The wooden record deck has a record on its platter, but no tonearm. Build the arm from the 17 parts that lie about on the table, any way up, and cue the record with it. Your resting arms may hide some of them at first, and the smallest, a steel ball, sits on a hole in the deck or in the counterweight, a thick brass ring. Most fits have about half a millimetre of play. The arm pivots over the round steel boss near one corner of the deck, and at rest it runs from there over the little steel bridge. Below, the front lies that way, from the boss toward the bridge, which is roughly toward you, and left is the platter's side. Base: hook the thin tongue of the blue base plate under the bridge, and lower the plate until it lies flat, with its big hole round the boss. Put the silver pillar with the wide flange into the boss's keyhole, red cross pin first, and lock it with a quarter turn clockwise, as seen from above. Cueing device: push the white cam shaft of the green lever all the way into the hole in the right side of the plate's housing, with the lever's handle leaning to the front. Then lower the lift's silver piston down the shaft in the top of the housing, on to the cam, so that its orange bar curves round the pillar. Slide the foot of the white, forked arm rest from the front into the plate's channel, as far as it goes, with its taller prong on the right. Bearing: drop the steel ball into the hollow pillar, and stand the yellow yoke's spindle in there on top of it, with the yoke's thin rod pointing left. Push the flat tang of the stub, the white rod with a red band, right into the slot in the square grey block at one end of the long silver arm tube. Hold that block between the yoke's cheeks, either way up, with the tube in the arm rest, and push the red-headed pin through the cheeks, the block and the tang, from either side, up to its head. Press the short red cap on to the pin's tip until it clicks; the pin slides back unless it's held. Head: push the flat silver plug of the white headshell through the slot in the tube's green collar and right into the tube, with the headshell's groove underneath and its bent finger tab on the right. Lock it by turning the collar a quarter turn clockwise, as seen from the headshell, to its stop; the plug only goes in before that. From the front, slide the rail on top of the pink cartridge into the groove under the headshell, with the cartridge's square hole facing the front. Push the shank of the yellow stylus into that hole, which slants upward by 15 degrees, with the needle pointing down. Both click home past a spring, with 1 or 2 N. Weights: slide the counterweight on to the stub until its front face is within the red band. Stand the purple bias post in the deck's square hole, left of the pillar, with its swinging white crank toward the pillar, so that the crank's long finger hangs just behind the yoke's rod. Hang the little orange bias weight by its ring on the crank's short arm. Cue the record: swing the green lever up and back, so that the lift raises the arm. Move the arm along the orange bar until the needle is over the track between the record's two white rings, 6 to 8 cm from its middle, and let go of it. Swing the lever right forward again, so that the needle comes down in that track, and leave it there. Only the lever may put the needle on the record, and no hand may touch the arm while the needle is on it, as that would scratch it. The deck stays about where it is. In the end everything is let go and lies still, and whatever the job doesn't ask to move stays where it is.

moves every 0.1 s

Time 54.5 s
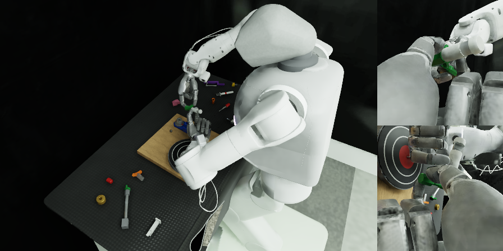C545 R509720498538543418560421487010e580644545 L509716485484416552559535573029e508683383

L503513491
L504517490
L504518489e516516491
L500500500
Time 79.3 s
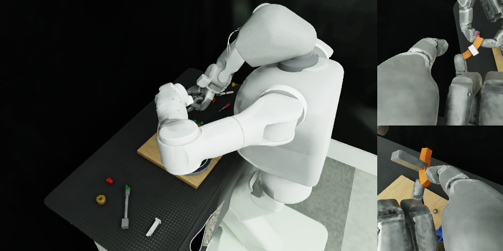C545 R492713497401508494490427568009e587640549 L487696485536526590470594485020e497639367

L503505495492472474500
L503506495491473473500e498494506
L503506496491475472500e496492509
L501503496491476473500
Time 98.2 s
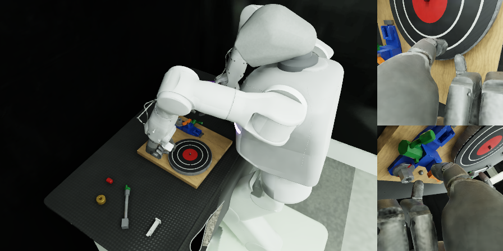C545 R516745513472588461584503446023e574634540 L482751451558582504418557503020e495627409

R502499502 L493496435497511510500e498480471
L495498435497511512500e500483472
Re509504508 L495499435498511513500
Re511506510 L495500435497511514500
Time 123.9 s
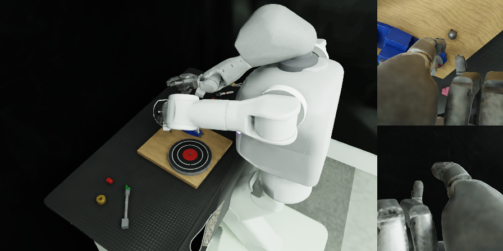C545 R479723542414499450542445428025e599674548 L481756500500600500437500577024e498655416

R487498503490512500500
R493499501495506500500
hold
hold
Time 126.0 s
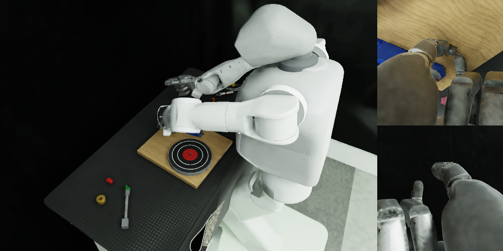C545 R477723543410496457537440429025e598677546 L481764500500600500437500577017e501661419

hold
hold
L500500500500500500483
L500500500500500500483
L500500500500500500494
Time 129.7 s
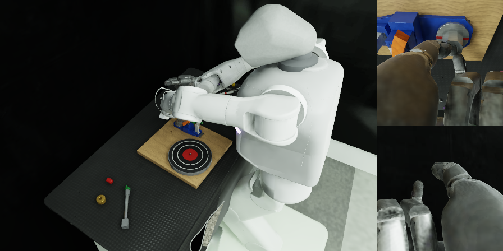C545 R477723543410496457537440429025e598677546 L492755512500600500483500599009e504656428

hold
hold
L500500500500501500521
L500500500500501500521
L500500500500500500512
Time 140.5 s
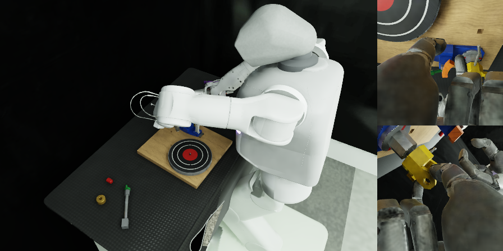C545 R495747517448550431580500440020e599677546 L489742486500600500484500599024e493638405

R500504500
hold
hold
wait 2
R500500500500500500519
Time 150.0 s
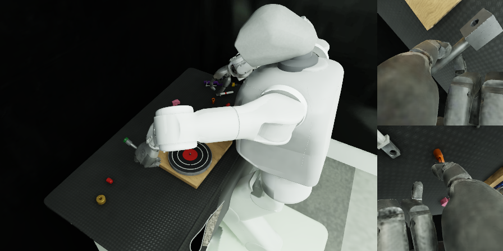C545 R548755574489599488560496420026e632656554 L459739442503587550445543428010e494634379

R534510541515509487500 L520480556517476489493
R520514524508505493500 L520481556514476487493e496506521
R507518508503502498500 L520481556513476486493e496507524
R501511501 L520480556512477485493
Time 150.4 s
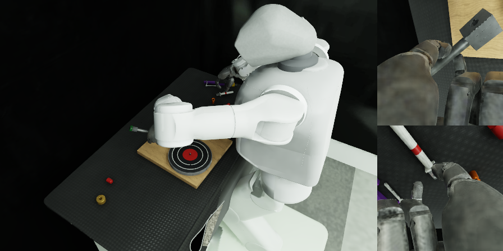C545 R555761583498600499554500416026e631657555 L468731467496574568485567427010e493636387

R499503499 L521481555510478483493
L518482551508481484493
L516481550507482484493
L512487536505489489493
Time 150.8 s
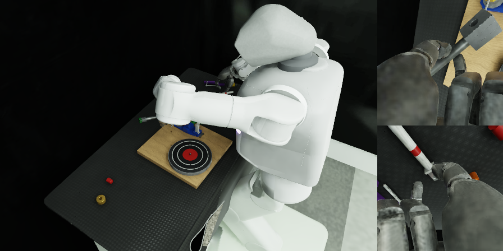C545 R555762583499600499554500416026e631657555 L476724487493567574522574436010e493632403

L509492523503493493493
L505496511501496496493e503494512
L501499503e502495506
hold
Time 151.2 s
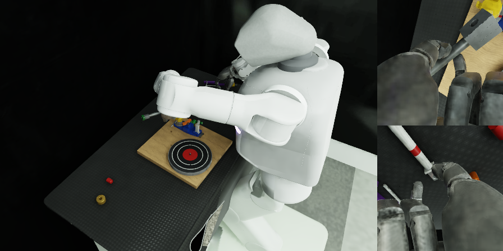C545 R555762583498600499554500416026e630658555 L477722491493566575529573439010e494630407

hold
hold
R500509500
R500518500
R500517498
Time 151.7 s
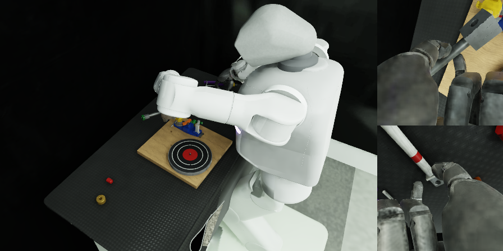C545 R555766583498600500554501416026e628659555 L477722491493566575529573439010e494630407

R500512498
R500508499
R500506500
R500503500
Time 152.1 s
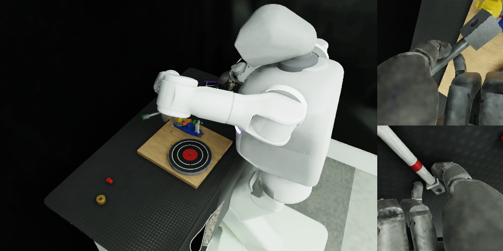C545 R555770583498600500554500416026e626661555 L477722491493566575529573439010e494630407

hold
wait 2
R500501499499500499490
R500502499499500499490
hold
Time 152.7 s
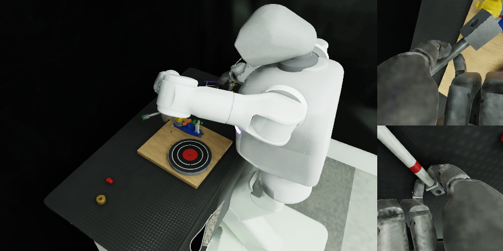C545 R555770583499600499554499416015e625661555 L477722491493566575529573439010e494630407

hold
hold
hold
R500500500500500500486
R500500500500500500486
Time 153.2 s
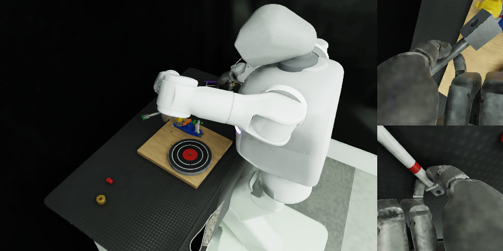C545 R555770583499600499554499416010e625661555 L477722491493566575529573439010e494630407

R500500500500500500494
R500500500500500500494
R500500500500500500494
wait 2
R500496500
R500491500
R500485501
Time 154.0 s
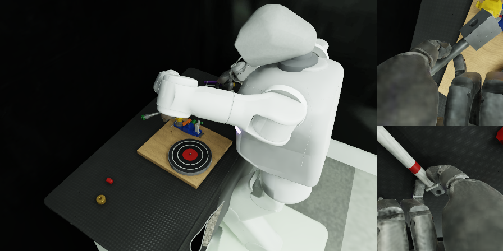C545 R555768582499600498554499416010e627660555 L477722491493566575529573439010e494630407

R500481501
R500482502
R500483502
R500491501
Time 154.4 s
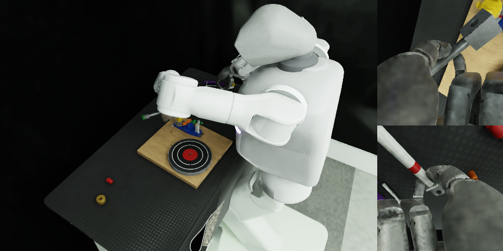C545 R555761582499600498554499416010e631657555 L477722491493566575529573439010e494630407

R500498501
hold
hold
R494495490497500500494
R487490480493499501494
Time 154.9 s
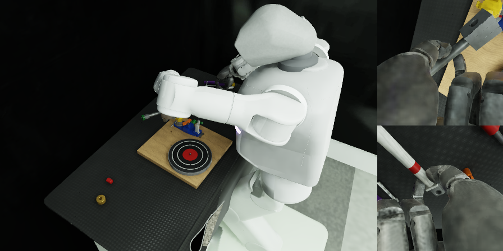C545 R553759579499600495555496416010e631656555 L477722491493566575529573439010e494630407

R479483468489499501494
R473479458487499500494
R469476453486498499494
R468475450485497498494
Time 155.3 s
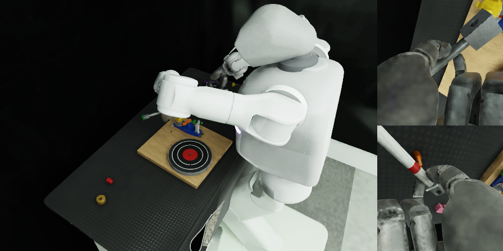C545 R542750561500597474556479420010e628655555 L477722491493566575529573439010e494630407

R467474449486496497494
R467475449487496496494
R466475449487495495494
R466475448488495494494
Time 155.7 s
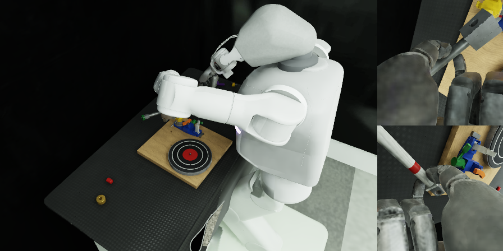C545 R527739538509589455558459430010e616653556 L477722491493566575529573439010e494630407

R466475448490496494494
R467475448490495494494
R468475449491496493494e451484490
R468475449492496493494e448479486
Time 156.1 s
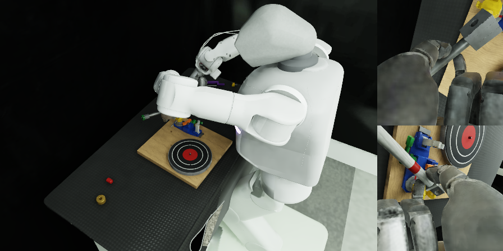C545 R513728516520579443557443441010e597650553 L477722491493566575529573439010e494630407

R471478458495497495494
R478484466497498495494
R482492479498498497494
R483497488e477484487
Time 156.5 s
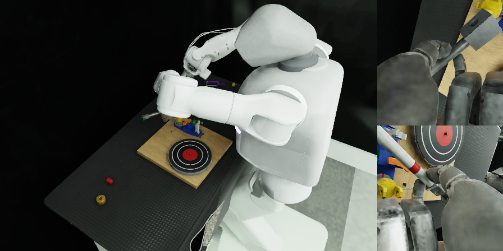C545 R504723504527575440555437445010e584646548 L477722491493566575529573439010e494630407

R491499494e485484491
R496497498
hold
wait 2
R498500499500501499494
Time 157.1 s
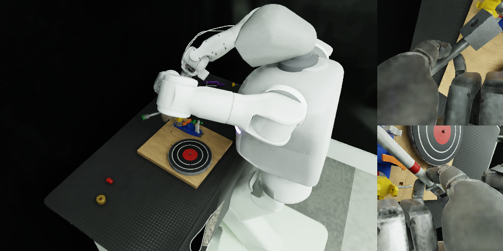C545 R502722503527575440555437445010e581642546 L477722491493566575529573439010e494630407

R497500498501501499494
R497500498e491486493
R497499498501500499494e489482491
R496498499
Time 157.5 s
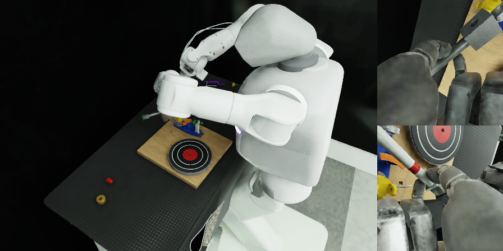C545 R501722503527576441554437444010e578639543 L477722491493566575529573439010e494630407

R498500499
R499500499
R498500499e492484491
R498500499e489480488
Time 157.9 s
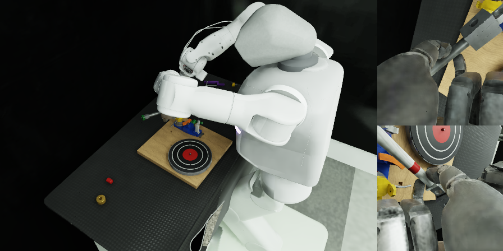C545 R500722502527576441553437444010e575635541 L477722491493566575529573439010e494630407

R496498499
R498500499
hold
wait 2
R496500498501501500494
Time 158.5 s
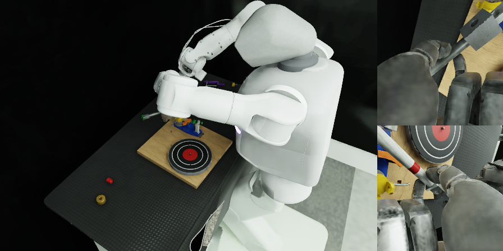C545 R499722502527576441553437443010e574633539 L477722491493566575529573439010e494630407

R493500497
R492500496
R492500496e487488484
R494500497e487484483
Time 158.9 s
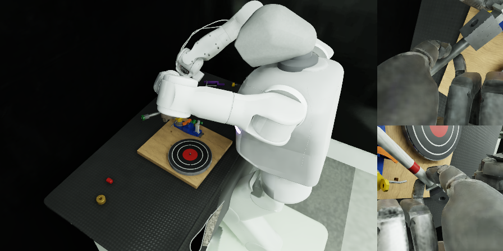C545 R496722500527576441553437443010e570631536 L477722491493566575529573439010e494630407

R494499497
R496500498
R498500498
R499500499e496494493
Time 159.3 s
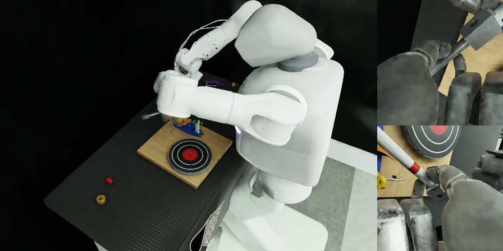C545 R495722500527576441553437443010e568630533 L477722491493566575529573439010e494630407

Re496493493
hold
hold
hold
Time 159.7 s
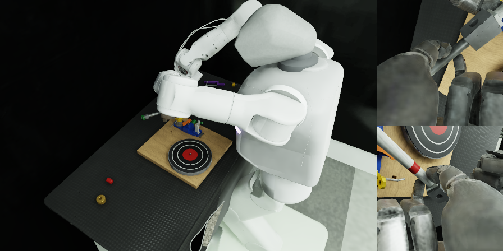C545 R494722500527577442553437443010e567628532 L477722491493566575529573439010e494630407

hold
hold
R500499500501500500519
R500499500501500500519
R500500500500500500511
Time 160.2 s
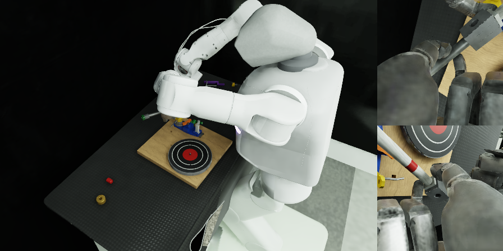C545 R494722499527577442553438442022e567628532 L477722491493566575529574439010e494630407

hold
hold
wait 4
R498494504
R496489508
